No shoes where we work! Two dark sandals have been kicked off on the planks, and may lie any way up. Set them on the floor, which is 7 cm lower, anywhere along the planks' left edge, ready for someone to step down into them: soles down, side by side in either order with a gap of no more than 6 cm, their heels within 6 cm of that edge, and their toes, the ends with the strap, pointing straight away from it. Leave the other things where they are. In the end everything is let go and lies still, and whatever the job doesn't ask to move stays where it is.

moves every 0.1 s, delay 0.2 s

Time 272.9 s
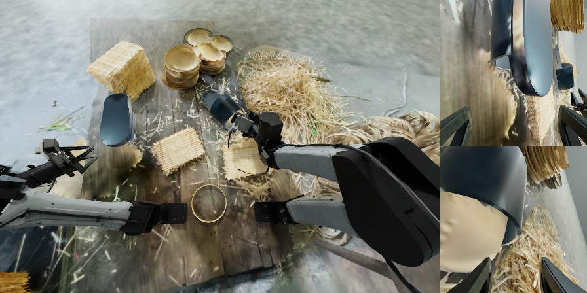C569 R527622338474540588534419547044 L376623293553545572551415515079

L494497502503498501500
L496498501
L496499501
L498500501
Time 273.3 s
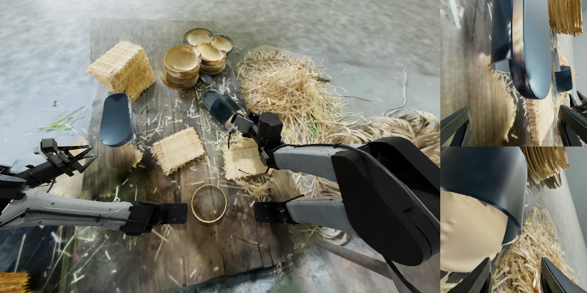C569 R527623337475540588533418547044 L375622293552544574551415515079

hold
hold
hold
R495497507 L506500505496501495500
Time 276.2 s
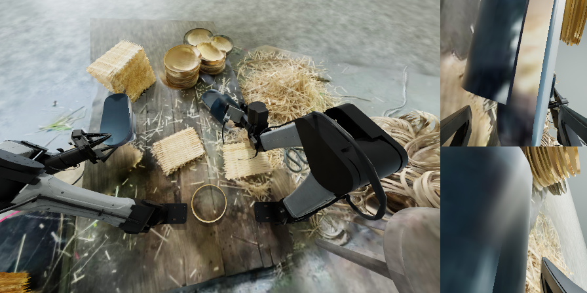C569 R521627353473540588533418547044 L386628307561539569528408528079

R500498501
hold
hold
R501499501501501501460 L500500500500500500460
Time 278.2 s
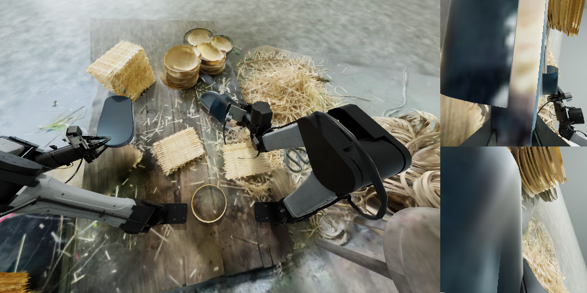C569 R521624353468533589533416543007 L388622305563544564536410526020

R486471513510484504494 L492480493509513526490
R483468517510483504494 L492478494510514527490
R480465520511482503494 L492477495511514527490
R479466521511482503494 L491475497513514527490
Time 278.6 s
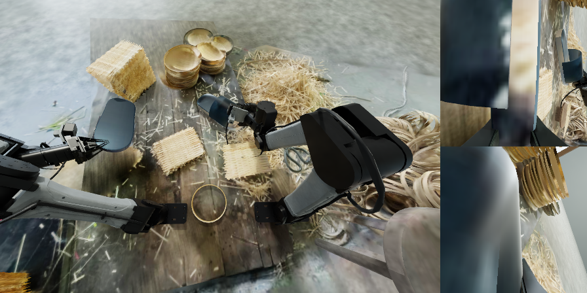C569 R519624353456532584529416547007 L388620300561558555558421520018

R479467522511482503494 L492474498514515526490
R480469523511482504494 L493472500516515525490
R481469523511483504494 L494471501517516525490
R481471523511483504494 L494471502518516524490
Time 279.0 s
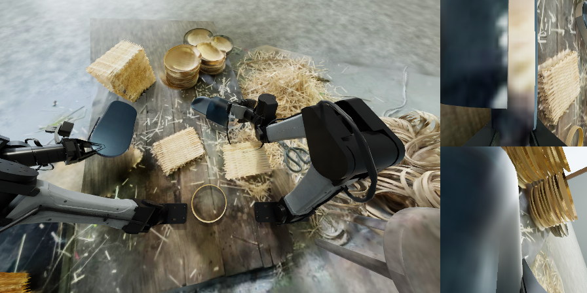C569 R514623356441532574521417552007 L385619296553572545577437510018

R481472522511483503494 L496473501518516523490
R483473522512483503494 L498478501518516521490
R485474520512485503494 L499481500517515518490
R488474518511487503494 L500482502516513515490
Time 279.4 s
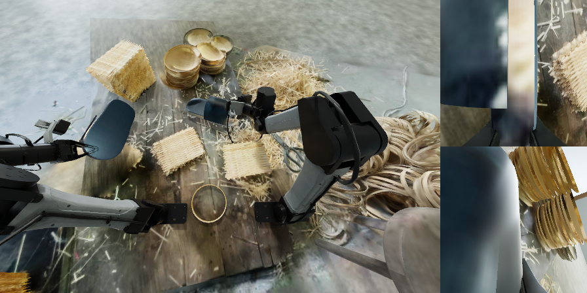C569 R509624359429532563513418556007 L382616293541581541590457495018

R490474517511489503494 L500483504515511512490
R491474517511491503494 L501484505515510511490
R492476517510491503494 L501485505515510510490
R492477517510492503494 L501485505515510509490
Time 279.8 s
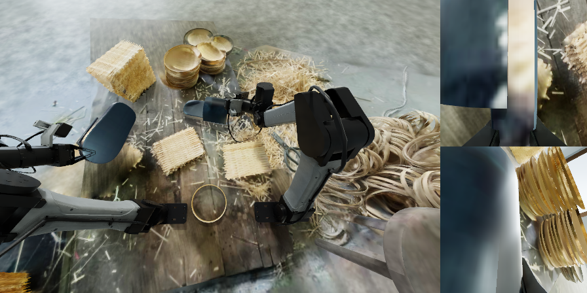C569 R505624361421530554507417556007 L380617290533586539594471485018

R494475517510494503494 L502484507515509508490
R496475515510496503494 L504483509514507505490
R498474514510498503494 L506481511514505503490
R499475514510499503494 L506481512514504502490
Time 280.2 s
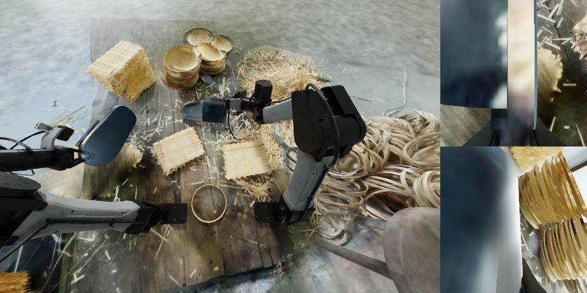C569 R503625362417530548503417556007 L379618288528588538595479478018

R500476515509499503494 L506481512514504501490
R500476515509500503494 L506481512514503501490
R500479512508500502494 L506482513514503500490
R500487507504500502494 L506486513512502499490
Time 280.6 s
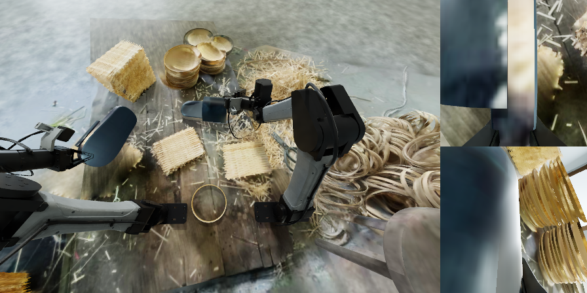C569 R503623363416527547503416554007 L378617287527588539595481476018

R500493503 L505491512510501497490
R500496502 L505494509507500497490
R500498502 L503496507505499497490
L502498505503499498490
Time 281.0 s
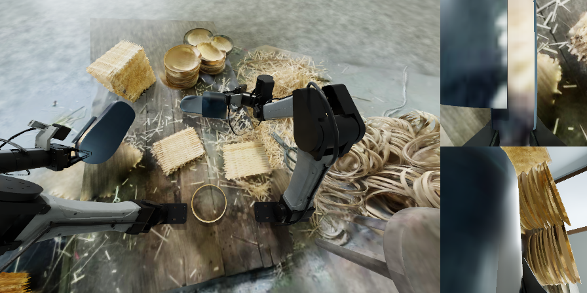C569 R503619366416524548504413549007 L379614289527585545595485472018

L501499503
hold
hold
hold
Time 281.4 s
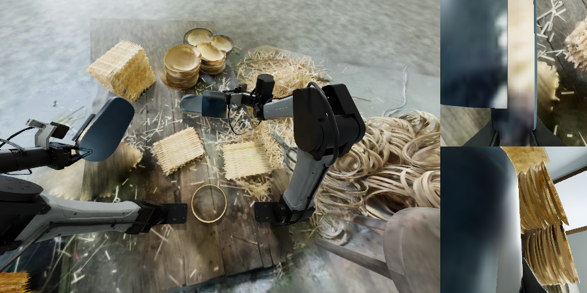C569 R502619366416523548505413549007 L380613291528583548595484472018

hold
R500508500501500499494 L500507499497499500490
R501513500502499499494 L500512499496499499490
R501517499 L500514498495499499490
R501516498502498499494 L500515498494500499490
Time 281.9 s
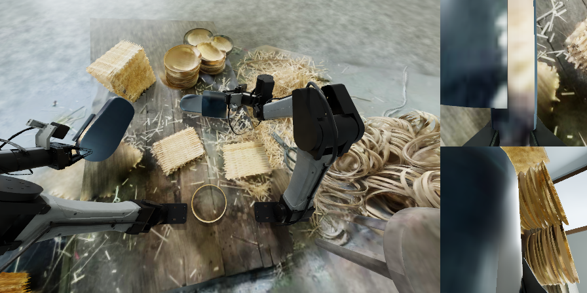C569 R502619366416522549505413549007 L380614291528583548595484473017

R501511498502498499494 L500514497494500499490
R500510497 L500515498495500499490
R500510497 L501517499495501499490
R500510497 L501517499496501498490
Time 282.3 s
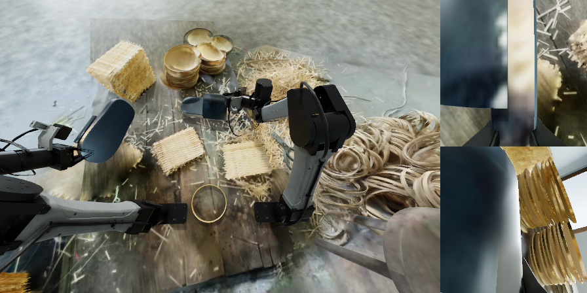C569 R503624366415522548505413548007 L380616290527584547595484475017

R500512497 L502518499496501498490
R500510497 L501516500496501498490
R500507497 L502514499496501498490
R500504497 L502512500496501498490
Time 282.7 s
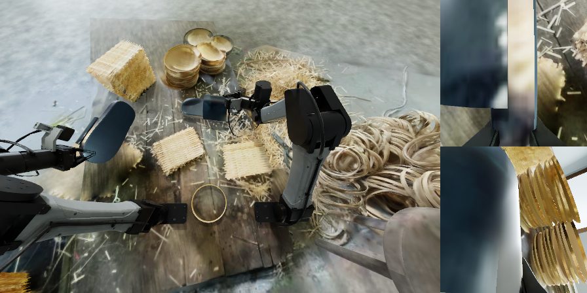C569 R503626366415522548505412548007 L379618290526584547596484475017

R500504497 L502512500496502498490
R500504497 L501511500496502498490
R500504497 L501511500496502498490
R501504498 L501509500497502499490
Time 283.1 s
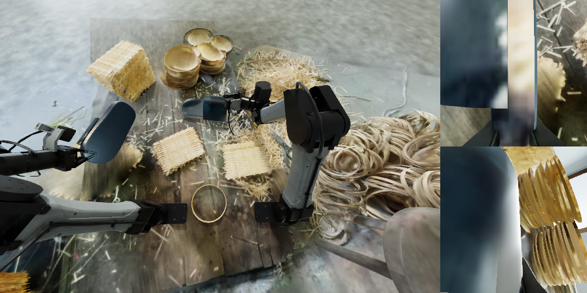C569 R503626366415522548504412548007 L380619290527584547596483475017

R501504498 L500504500
R501504498
R501504498
R501504498
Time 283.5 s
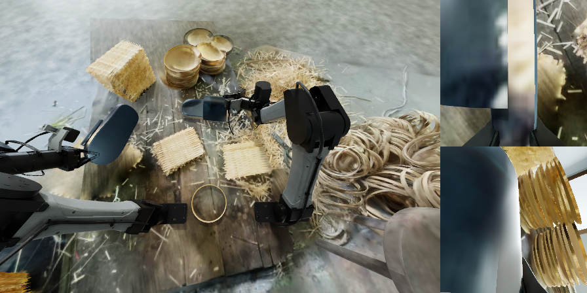C569 R503626366415521547504412547007 L380621290528585544595481475017

R501504499
R501504499
R501504499
R501504499499500499529 L499499501500500500540
R501504499499500499529 L499499501500500500540
R501503499499500500518 L498499501501500500537
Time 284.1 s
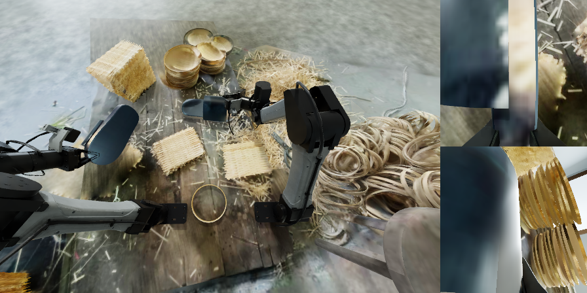C569 R503626366415521547504412547011 L380621290529585543595481475024

L498499500500500501513
L498499500500500501506
hold
hold
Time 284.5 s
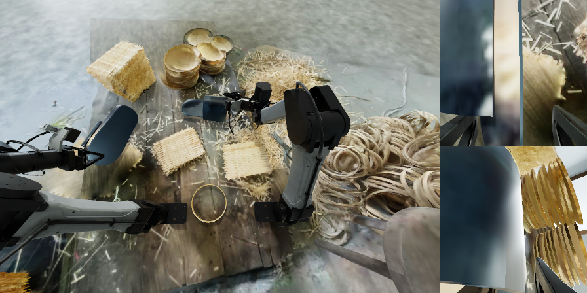C569 R503627366415522547503411546034 L380621290529585544595481474068

hold
hold
hold
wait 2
R506497497 L496492495
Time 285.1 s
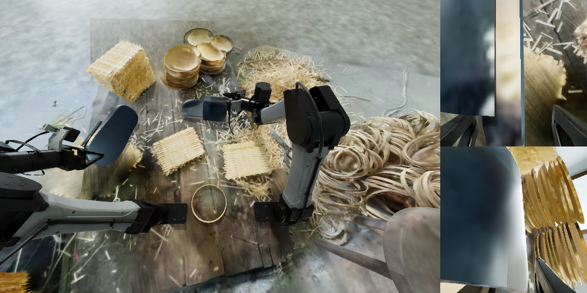C569 R503627366415522547503412547034 L380621290529585544595482474068

R512495493 L493483491
R519492489 L489473487
R522484487 L486469482501499502500
R523476486504501499500 L485465483500500504500
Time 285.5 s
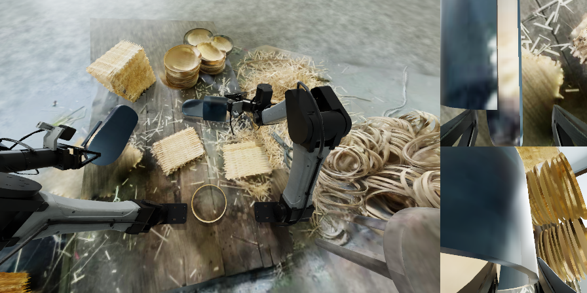C569 R506629365415523547504413550034 L379617290529585544595481473068

R523472486505502499500 L487464485500501506500
R520469488506502499500 L488467488499502506500
R521463488507504499500 L494483501493504506500
R523457486507506499500 L499496514487506505500
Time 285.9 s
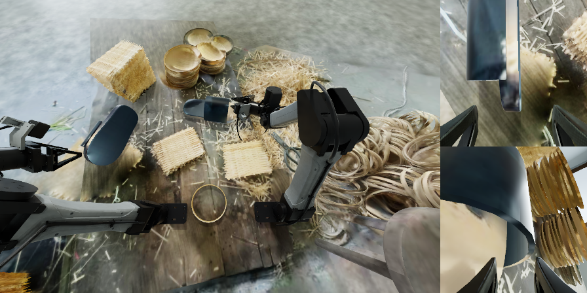C569 R514628360416525549506415552034 L375604286526586545595485473068

R519459488507506499500 L503505516486505502500
R520458489507508499500 L508511521484503502500
R523460488505510499500 L508512523483501504500
R523462490504510499500 L508511523483500505500
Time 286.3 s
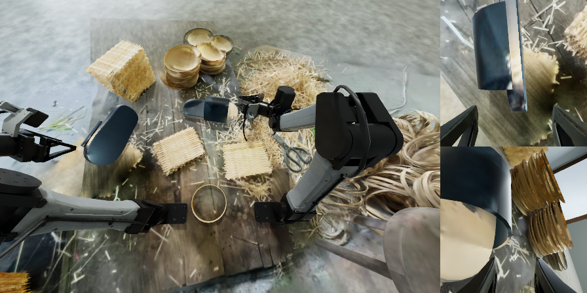C569 R521620355419523554509414550034 L375601291524590536593488467068

R524460492505511499500 L510509524484497505500
R523462490504511499500 L512506524484493507500
R524462489504512499500 L515504528485492508500
R525461489504512498500 L514502531486491510500
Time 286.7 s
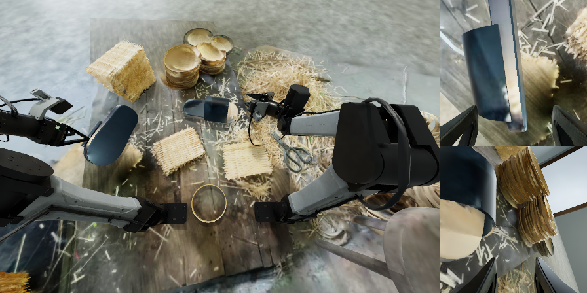C569 R528611351424523561513414549034 L380603301521595521592487464068

R525462489504512498500 L511501531488490511500
R523464490505511498500 L508500528490489511500
R518471492505509499500 L503500518492490509500
R515476493503508499500 L500502514493491509500
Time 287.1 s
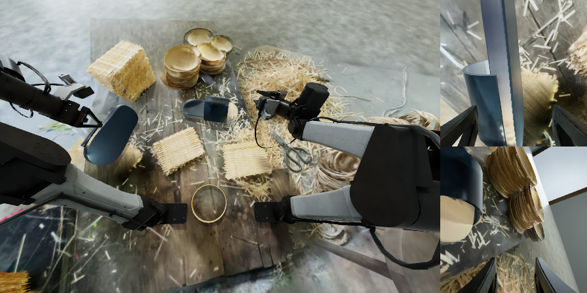C569 R536602347432523569517413547034 L386602315512599512594493467068

R513480493502507499500 L499503512494493508500
R513478494503507499500 L500504512495495508500
R511479495504506498500 L499504510496496507500
R509482495503506498500 L498503507496496506500
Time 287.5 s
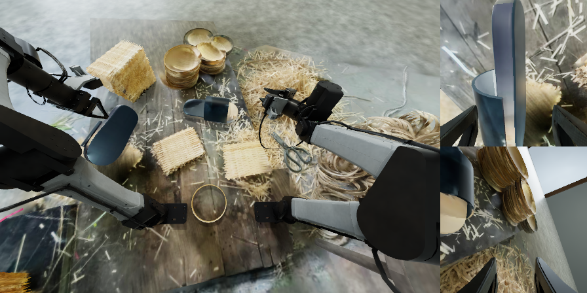C569 R540597345436523573521413545034 L388602322503600508596499471068

R508484495503505498500 L497503506496497506500
R508484496504505498500 L498503505497497505500
R508484496504505499500 L499503505497497505500
R507485495503504499500 L499502505497497505500
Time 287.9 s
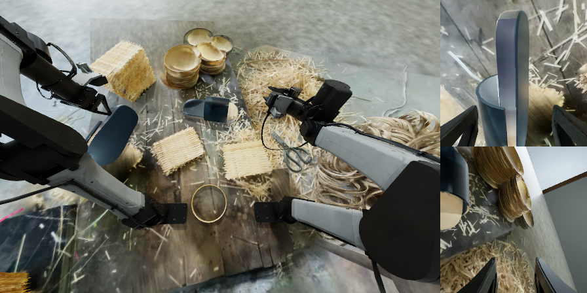C569 R543594344438523575522413544034 L389602326498600507596503472068

R506486496503504499500 L498503504497498504500
R505487497503503498500 L497503501497498503500
R503488497503503498500 L497503498497498502500
R503488498503503498500 L497502498497498502500
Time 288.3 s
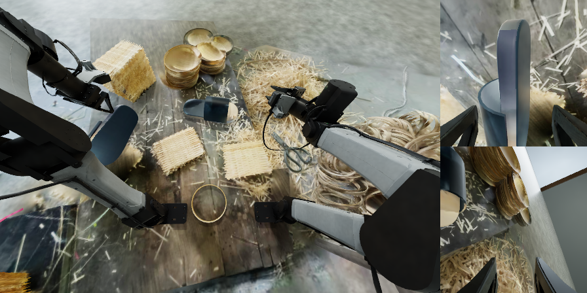C569 R544593343440523577523413544034 L390602328496600507596506472068

R503488498504503498500 L497502498498498502500
R502488499504502498500 L498503497497498502500
R502491499503502499500 L499503497498498501500
R501495500 L499503498
